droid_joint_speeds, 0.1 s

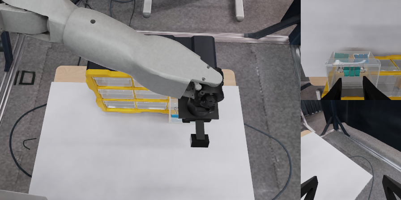R joints 31 -4 -2 127 -4 -27 1, 440 -236 230, 93 2 -37, 2 -100 0, 89. L joints 70 33 -87 -96 -18 22 84, 548 24 264, 2 3 -100, -74 67 1, 29. Camera 293 -88 948, 26 31 -91, 76 -65 0

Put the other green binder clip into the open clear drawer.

done
